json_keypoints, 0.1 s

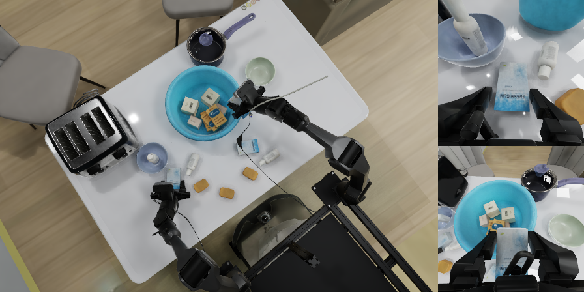R 540 -130 198, 62 20 -75, 17 -98 -12, 55. L 455 267 18, 54 -42 -73, -60 -80 2, 66. Camera 299 137 1258, 13 -10 -99, -61 -80 0
{"right": {"points": [465.5, -153.9, 288.8, 533.9, -92.7, 202.8, 546.8, -166.5, 193.6]}, "left": {"points": [389.9, 317.4, 105.5, 429.7, 232.8, 19.0, 480.8, 301.5, 17.6]}}

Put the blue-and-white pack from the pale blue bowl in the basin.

{"right": {"points": [475.9, -126.8, 288.0, 554.6, -68.8, 209.8, 563.6, -139.0, 199.5]}, "left": {"points": [391.1, 315.5, 106.7, 433.5, 233.7, 20.2, 481.5, 297.2, 20.2]}}
